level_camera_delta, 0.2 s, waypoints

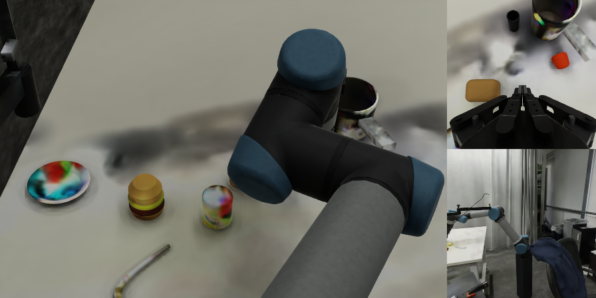R 120 697 735, 6 93 37, 98 0 -17, 1. Camera 1561, 0 67 74, 100 0 0

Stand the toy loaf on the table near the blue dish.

R496496500500501500540
